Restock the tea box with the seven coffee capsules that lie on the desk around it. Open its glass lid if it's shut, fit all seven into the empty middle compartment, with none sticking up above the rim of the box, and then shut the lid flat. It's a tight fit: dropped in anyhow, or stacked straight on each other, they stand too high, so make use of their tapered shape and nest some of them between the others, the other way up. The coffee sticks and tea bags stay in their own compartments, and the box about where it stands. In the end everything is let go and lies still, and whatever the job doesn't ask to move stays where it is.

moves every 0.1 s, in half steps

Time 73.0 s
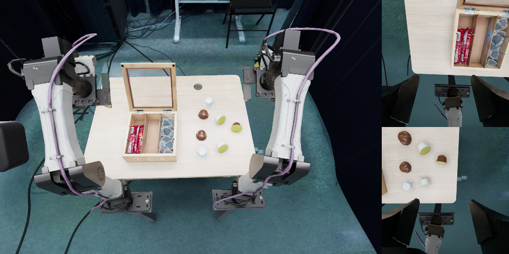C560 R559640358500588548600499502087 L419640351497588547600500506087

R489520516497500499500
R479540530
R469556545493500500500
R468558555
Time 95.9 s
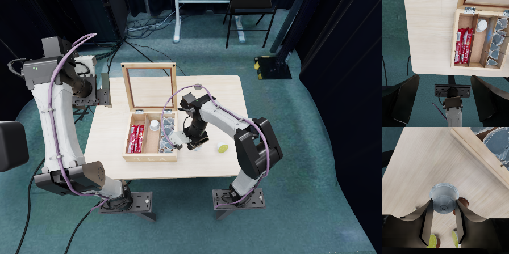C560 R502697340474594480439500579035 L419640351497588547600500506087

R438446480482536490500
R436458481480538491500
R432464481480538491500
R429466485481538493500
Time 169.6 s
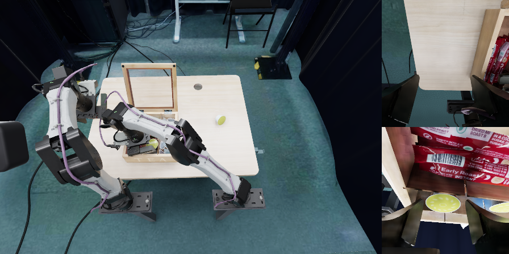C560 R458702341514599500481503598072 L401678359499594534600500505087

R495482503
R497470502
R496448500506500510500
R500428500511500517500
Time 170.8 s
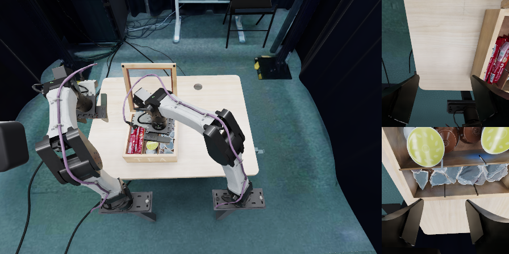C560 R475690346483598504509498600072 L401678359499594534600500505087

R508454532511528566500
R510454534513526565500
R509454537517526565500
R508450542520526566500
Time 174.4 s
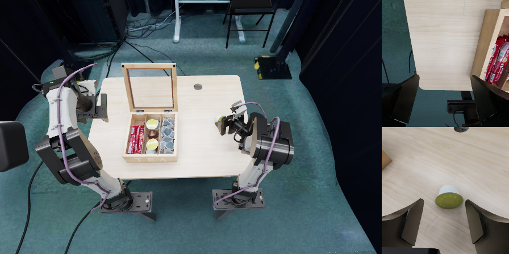C560 R537704377444526579583510555072 L401678359499594534600500505087

R499458522526490493500
R497456521525490494500
R498458520523490495500
R497460518523490495500
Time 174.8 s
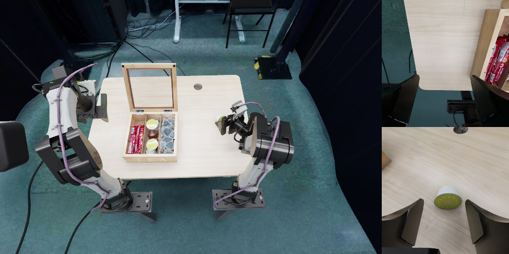C560 R537703377444525579583509556072 L401678359499594534600500505087

R497460518523490495500
R498464515520492494500
R499476510514494496500
R499486506508496497500
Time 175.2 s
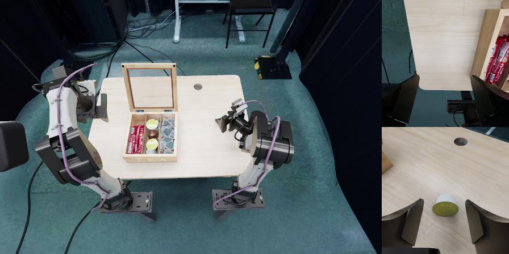C560 R537699379441519579580502559072 L401678359499594534600500505087

R501494502
hold
hold
hold
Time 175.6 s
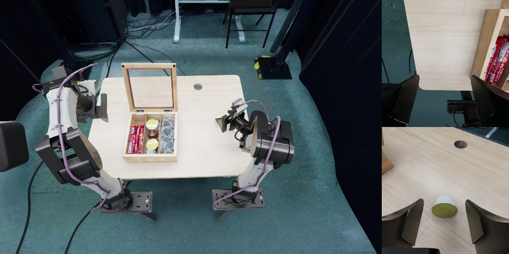C560 R537698380441518578580501560072 L401678359499594534600500505087

hold
R500518500
R501532502
R502542499
R502540499
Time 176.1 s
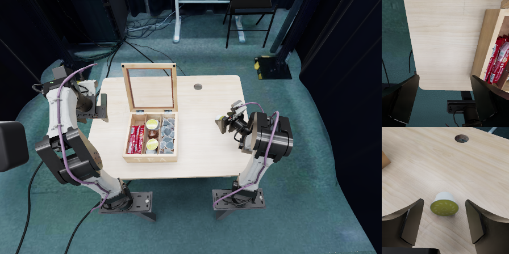C560 R537703380441520578580502560072 L401678359499594534600500505087

R502532499
R501532497
R500530496
R500524496
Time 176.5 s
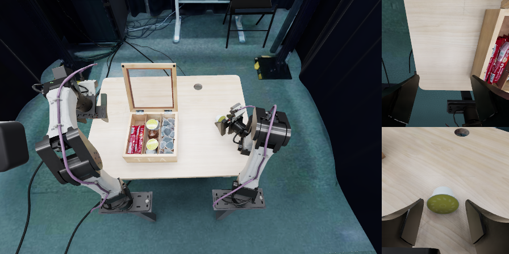C560 R537708380441519578580502560072 L401678359499594534600500505087

R499514494
R499506494
R499504494500502500494
R497506492498502501494
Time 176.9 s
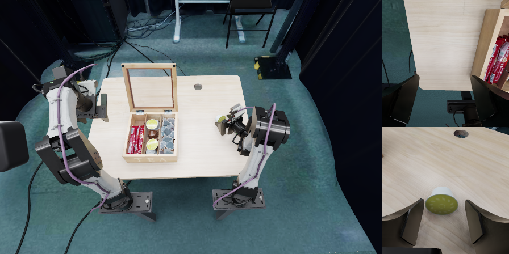C560 R537708381441518579580500560068 L401678359499594534600500505087

R499510491496502500487
R498512489496502500487
R498512489494502501487
R497510492496502500487
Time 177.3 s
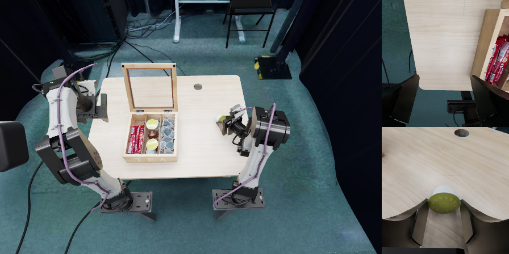C560 R537709380441518579580500560051 L401678359499594534600500505087

R500506496496502500487
R501506497496502500487
R501482497497502502487
R499458498497500502494
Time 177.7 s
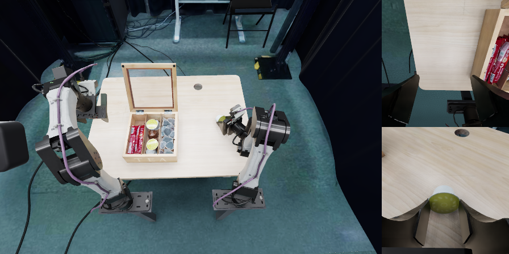C560 R537708380441518579580501560047 L401678359499594534600500505087

R478446490488498496494
R458436489483496487494
R436452481472494482504
R429474476466494479500
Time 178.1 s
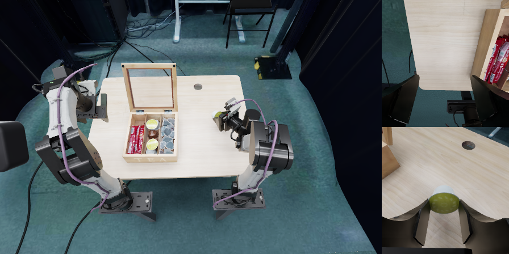C560 R529697378439523576577498563047 L401678359499594534600500505087

R433492476459498476500
R438496473458500474500
R438490473461500472500
R440482472463500471500
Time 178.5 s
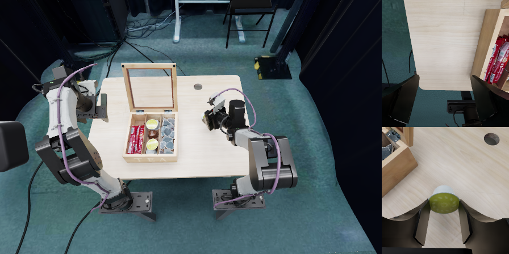C560 R516695375439543567574501567047 L401678359499594534600500505087

R440480472468500471500
R441476471469500470500
R442472468470502471500
R441468471470502471500
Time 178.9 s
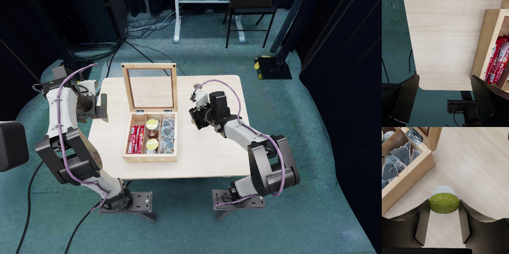C560 R503691371443559557570500571047 L401678359499594534600500505087

R440472469469502472500
R442484468468504471500
R443492462467504469500
R442490461467504469500
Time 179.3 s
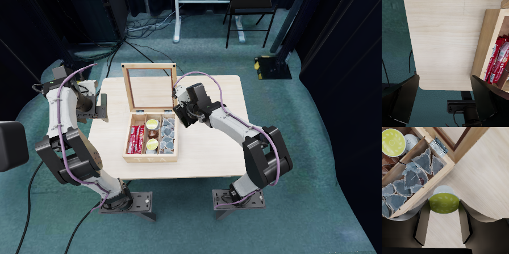C560 R490688368449573547567500574047 L401678359499594534600500505087

R442486463468502468500
R443484462469502470500
R444486460470502467500
R446488456470502467500
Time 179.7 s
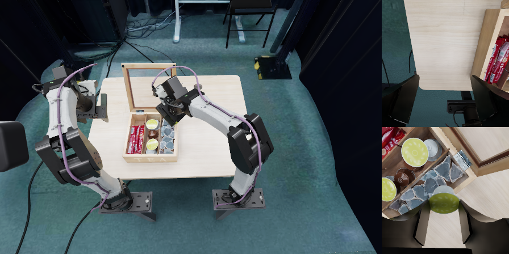C560 R477686365458583536565500576047 L401678359499594534600500505087

R445490454469502465500
R449494452469500465500
R477496460476502473500
R486500459478502472500
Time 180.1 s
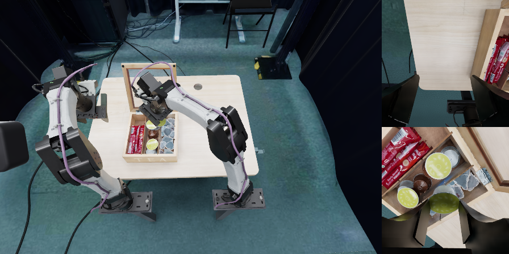C560 R465686362467591525562501578047 L401678359499594534600500505087

R492500460479504471500
R476496465481502474500
R489500464485502479500
R503504463485502479500
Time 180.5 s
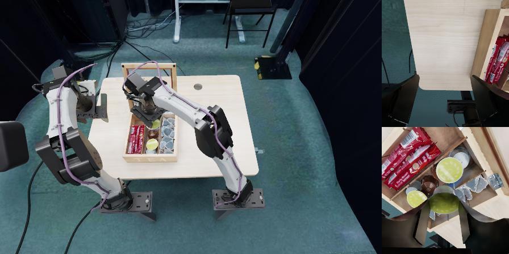C560 R459686360474595519561501579047 L401678359499594534600500505087

R507502470487502480500
R500500477488502481500
R497502473489502483500
R502502473489502483500
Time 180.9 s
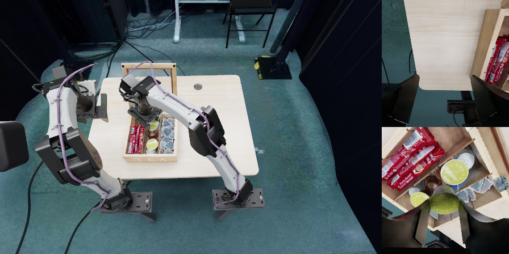C560 R456688359478596516561501579047 L401678359499594534600500505087

R505500473489502483500
R503500475489502483500
R506500475490500485500
R513500475490502485500
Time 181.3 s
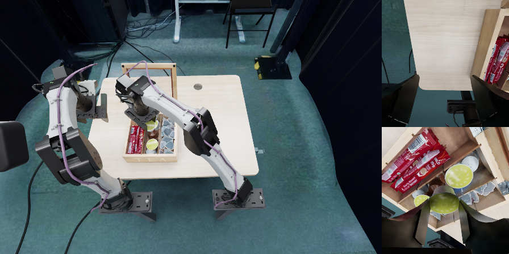C560 R453689359481597513561501579047 L401678359499594534600500505087

R519496474493502485500
R520494478495502489500
R518492479496502490500
R516492480496502490500
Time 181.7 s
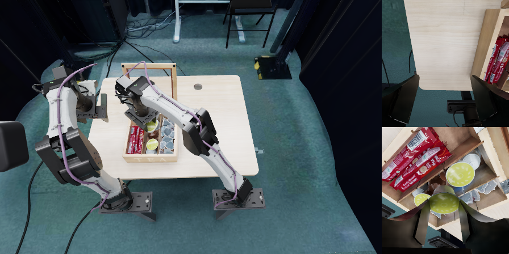C560 R454689358483598512561501579047 L401678359499594534600500505087

R514492482495502492500
R511492488497502495500
R506496494
R505502497
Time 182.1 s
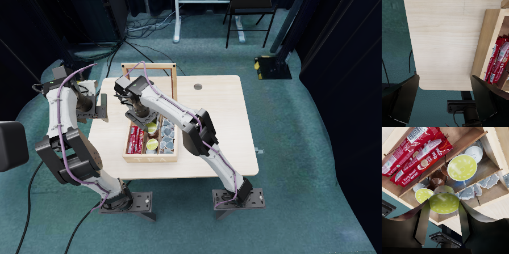C560 R455688356486598511562500579047 L401678359499594534600500505087

hold
hold
hold
R495512496498510508500
R489522490494522518500
